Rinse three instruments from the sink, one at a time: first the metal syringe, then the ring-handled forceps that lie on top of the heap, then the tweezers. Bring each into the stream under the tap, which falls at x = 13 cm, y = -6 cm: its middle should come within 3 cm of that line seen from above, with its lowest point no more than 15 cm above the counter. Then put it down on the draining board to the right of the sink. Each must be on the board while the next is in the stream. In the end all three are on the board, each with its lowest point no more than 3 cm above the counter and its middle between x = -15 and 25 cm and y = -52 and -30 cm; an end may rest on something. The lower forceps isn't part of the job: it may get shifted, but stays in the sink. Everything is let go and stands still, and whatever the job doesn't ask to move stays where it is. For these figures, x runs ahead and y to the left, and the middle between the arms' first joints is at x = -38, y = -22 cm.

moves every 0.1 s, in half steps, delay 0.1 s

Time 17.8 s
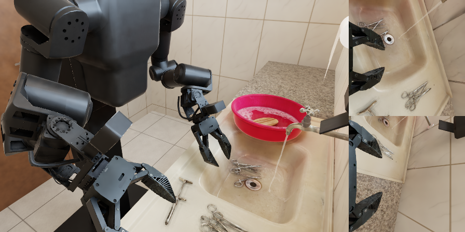C529 R502597313578560480473502404095e406585382 L544641407546578457424510436054e485587506

L553514550499464505500
L552516548498464504500e481502488
L553518550498464504500e489502490
L553522550499464505500
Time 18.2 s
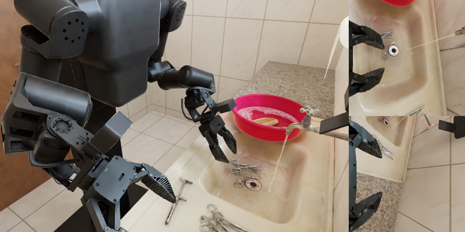C529 R502597313578560480473502404095e406585382 L555645418553579470444506418058e478588502

L553522547499464505500
L551524547498464504500e499506479
L552524546498464504500e510506485
L551524544499468503500
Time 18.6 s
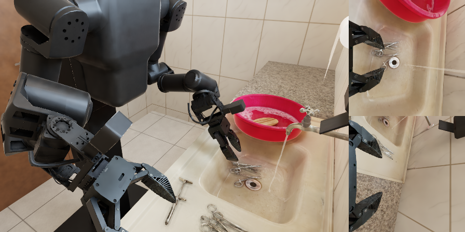C529 R502597313578560480473502404095e406585382 L563649426556581481463503407058e476589498

L544516535498472504500
L535512528498478504500
L525504518498486501500e524502514
L520504514500488500500e531500526
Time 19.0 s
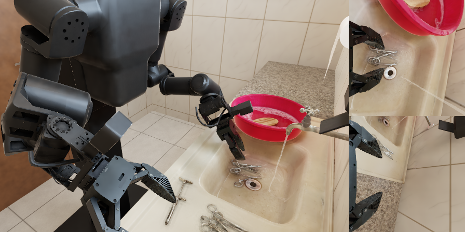C529 R502597313578560480473502404095e406585382 L570653432556582490481500402058e477590495

L522508517502490499500
L520506511500490500500
L518502510498490501500
L516500507497492499500e525498522
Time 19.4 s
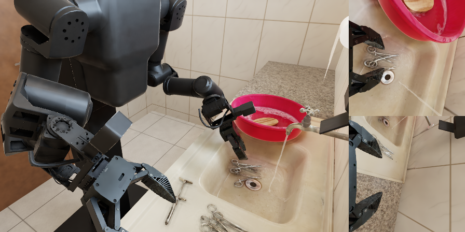C529 R502597313578560480473502404095e406585382 L573655435556583493486501401058e481590497

L515500510499494498500e531496533
L513502511502496499500
L510500506500494500500
L513500506500494500500e524498516
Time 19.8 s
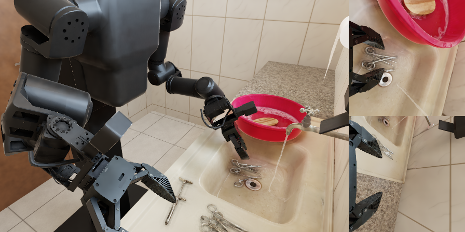C529 R502597313578560480473502404095e406585382 L575656437556583495490501400058e484589500

L512498505e529494525
L509498504
L504496500
L504496500
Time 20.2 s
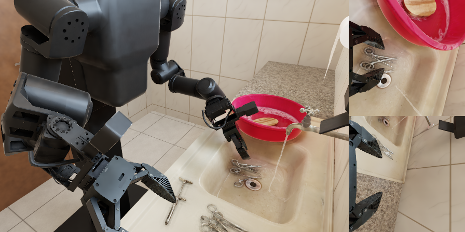C529 R502597313578560480473502404095e406585382 L576657437556583496492501400058e487589503

L504496500
L504496500
L504496500
L504498500
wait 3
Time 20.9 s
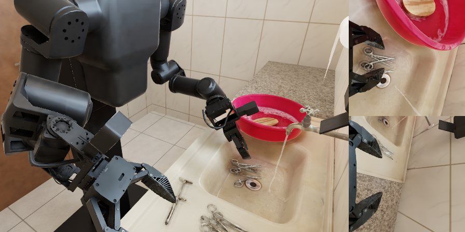C529 R502597313578560480473502404095e406585382 L576656437556583496492501400058e488589502

hold
L516518500498498501481
L530534499498496501481
L537542499500498500464
L536542495500498500473e543500498
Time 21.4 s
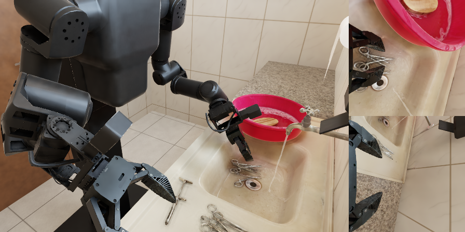C529 R502597313578560480473502404095e406585382 L580661437556583496494500400040e490589501

L526536496500500500477e539498503
L518528499502502499488
L508524498502500499494
L503522498
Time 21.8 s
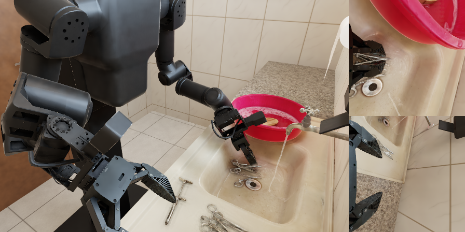C529 R502597313578560480473502404095e406585382 L585667437556583497495500400013e496589500

L498514497498502501488e513496506
L498506497498502501488e512496509
L501500502502502499494
hold
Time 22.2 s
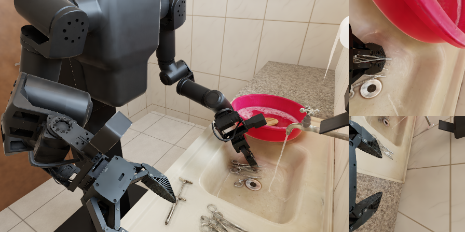C529 R502597313578560480473502404095e406585382 L586670437556583496495499400005e498589501

hold
hold
L498492501
L498482501
L499454498499500494496
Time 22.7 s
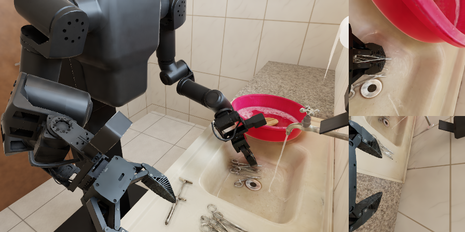C529 R502597313578560480473502404095e406585382 L586668437556583497494500400005e497589502

L501430502498500485496
L500454500498500489496
L497488502
hold
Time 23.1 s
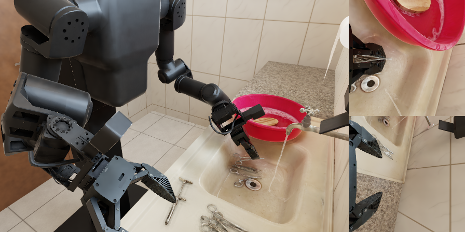C529 R502597313578560480473502404095e406585382 L586659437561579496494500400005e495588504

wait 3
L506486475502506492496
L512472453504514484496
L512466435503518482496
L514466436503518482496
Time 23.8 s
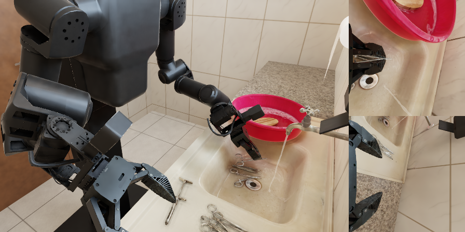C529 R502597313578560480473502404095e406585382 L587656432567574495489503401005e496588503

L516468437502520483496
L517472439503522485496
L522474438503522485496
L521476437503522485496
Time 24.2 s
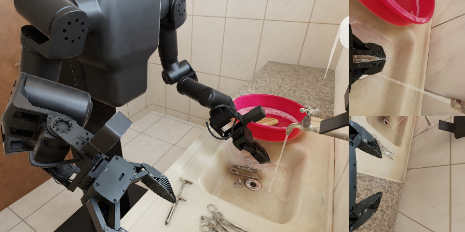C529 R502597313578560480473502404095e406585382 L591650419574566486475507403005e501588501

L520478444502520487496
L520482451501518490496
L519486461502516492496
L510494478500510496496
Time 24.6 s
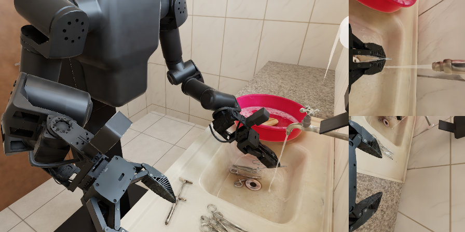C529 R502597313578560480473502404095e406585382 L594646409577559476463511408005e507588498

L509494483501508497496
L508494482502508496496
L508492479500508496496
L506496483501506497496
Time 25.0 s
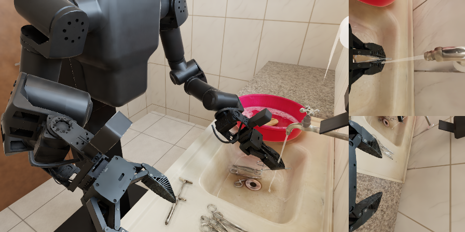C529 R502597313578560480473502404095e406585382 L596644405577557472458512410005e509587498

L507496489501504497496
L505496488501504497496
L505498488501506497496
L505496488
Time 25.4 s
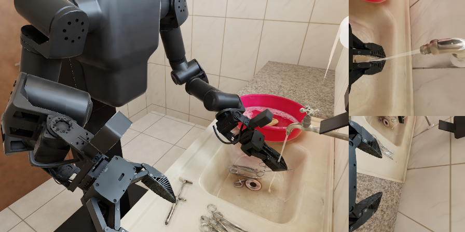C529 R502597313578560480473502404095e406585382 L597644402577556470455513412005e511587497

L507496491501504497496
L504498491
L502500496
hold
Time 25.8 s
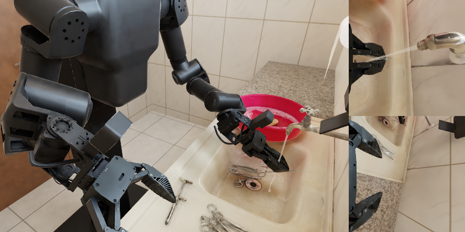C529 R502597313578560480473502404095e406585382 L598643401577555468454514413005e512587497

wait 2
L475494485500514504496
L449490472501526509496
L438486469503530510496
L433488470505532509496
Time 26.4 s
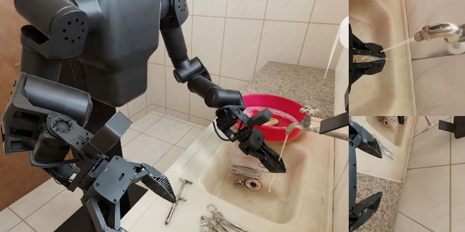C529 R502597313578560480473502404095e406585382 L591642397570559460443512419005e514585500

L437486468505532509496
L440484468505530509496
L440482468504530507496
L440484468504532507496
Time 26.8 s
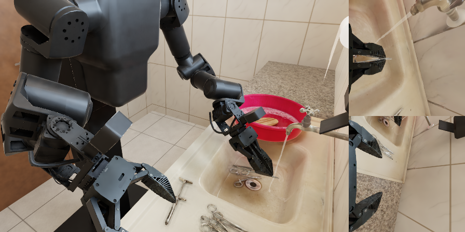C529 R502597313578560480473502404095e406585382 L577640391555565448425511434005e518583503

L440486468507532508496e518494494
L441484467506530506496e517496485
L439484464504530507496
L437488468506530506496
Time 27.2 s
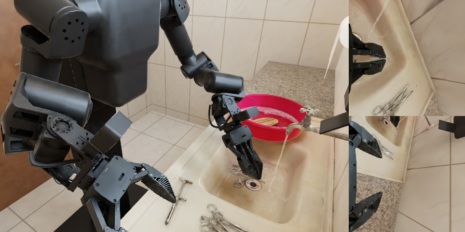C529 R502597313578560480473502404095e406585382 L564638385538570440412508454005e522581502

L441488470506530503496
L439490467506530503496
L440492468506530503496
L436492466505530504496
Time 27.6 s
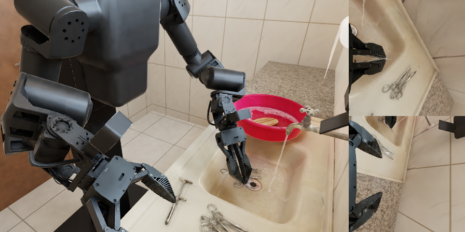C529 R502597313578560480473502404095e406585382 L551636379522574437404507474005e528579498

L439496467505530504496
L439498467506528503496
L440500468507528500496e516496456
L436500466505528501496
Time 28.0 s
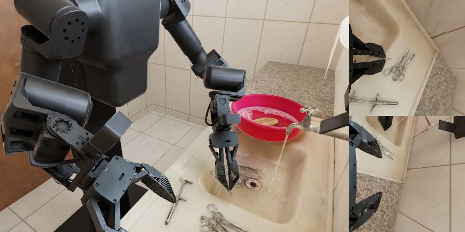C529 R502597313578560480473502404095e406585382 L538636372506578437400504495005e533577491

L437502468506528503496
L438502469506528503496
L442500469505528501496
L442504472505528501496
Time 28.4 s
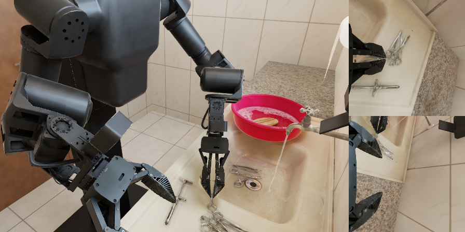C529 R502597313578560480473502404095e406585382 L524636366491580441401501516005e536575482

L466502481503516498496
L474510483502512499496
L470520485504512500496
L471520487504512500496
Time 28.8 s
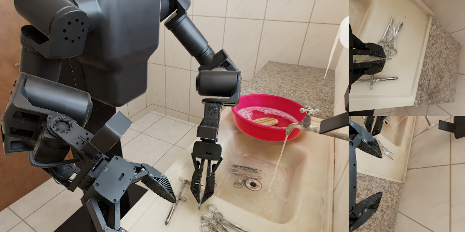C529 R502597313578560480473502404095e406585382 L516638362484582444404500528005e539573475

L481518491502508499496
L490520494
L489520497
L489516497
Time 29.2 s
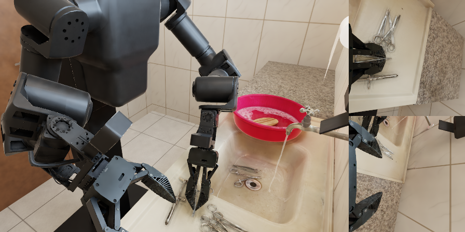C529 R502597313578560480473502404095e406585382 L513642360482582446405501532005e538573471

L490514499503502501496
L491512496
L494510497
L495510499
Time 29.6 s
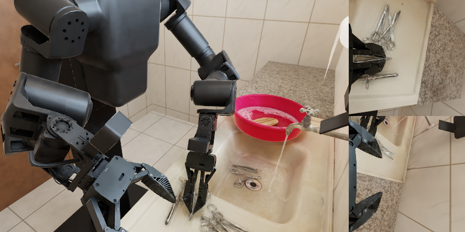C529 R502597313578560480473502404095e406585382 L511645360482583447406500533005e537574470

L494510497500502500496
L492508498
L496504500500502500514
L499500498500500500514
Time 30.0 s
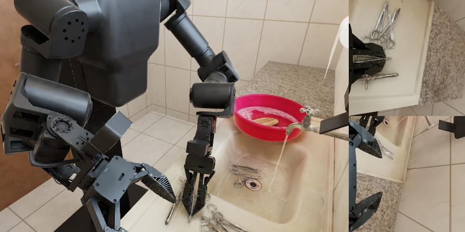C529 R502597313578560480473502404095e406585382 L510646359481583447406500534006e537574469

L500500500500500500512
L500500500500500500505
hold
hold
